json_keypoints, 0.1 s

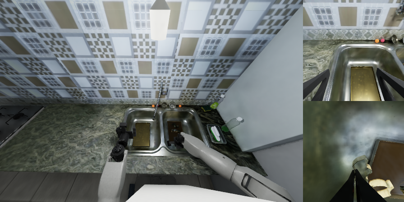R 406 -191 -119, 0 1 -100, 99 10 0, 3. L 454 237 193, 94 -1 -35, -1 -100 0, 89. Base. Camera 156 59 805, 67 0 -74, 1 -100 0
{"right": {"points": [406.5, -192.0, 0.5, 394.9, -192.5, -119.5, 417.5, -190.2, -119.5]}, "left": {"points": [342.1, 237.7, 235.4, 453.9, 182.0, 193.1, 454.9, 291.3, 193.0]}, "base": [0.0, 0.0, 0.000]}

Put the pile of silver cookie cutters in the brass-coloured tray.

{"right": {"points": [419.9, -195.6, -4.0, 408.0, -197.5, -123.8, 428.0, -195.9, -124.2]}}
